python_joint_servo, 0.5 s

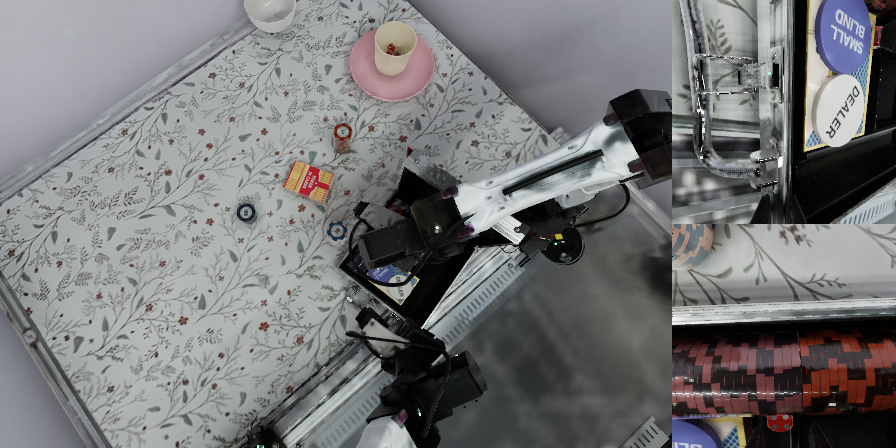R joints 69 103 67 -52 4 56, 130 -104 41, 9 2 -100, 21 -98 0, 23. L joints -99 108 62 -19 -25 -111, 1 -18 35, 36 -46 -81, 17 -82 54, 11. Camera 115 71 759, 17 -15 -97, -64 -76 0
right.servo_j([1.204, 1.795, 1.171, -0.906, 0.070, 0.978])
right.gripper.move(0.023)
left.servo_j([-1.732, 1.878, 1.087, -0.338, -0.433, -1.932])
left.gripper.move(0.011)

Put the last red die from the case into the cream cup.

right.servo_j([1.206, 1.827, 1.168, -0.876, 0.072, 0.974])
right.gripper.move(0.022)
left.servo_j([-1.730, 1.890, 1.082, -0.314, -0.436, -1.928])
left.gripper.move(0.000)
